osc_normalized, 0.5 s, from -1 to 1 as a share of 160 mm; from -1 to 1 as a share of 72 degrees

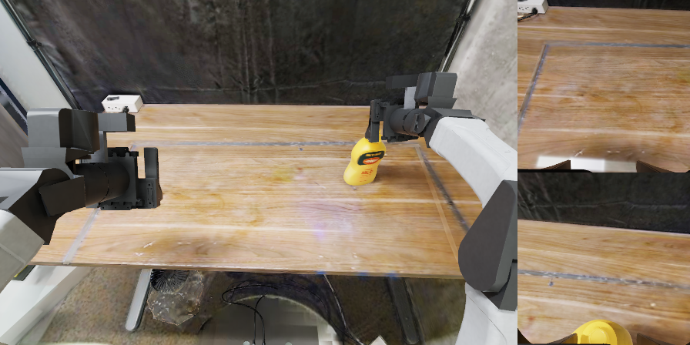R 595 -295 181, 85 11 -52, 13 -99 1, 66. L 336 251 230, 75 1 -66, 2 -100 1, 73. Camera 30 11 622, 69 3 -72, 2 -100 -1

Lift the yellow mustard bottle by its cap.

[-0.002, 0.003, -0.002, 0.000, 0.000, 0.000, -0.85, 0.000, 0.000, 0.000, 0.000, 0.000, 0.000, -0.98]
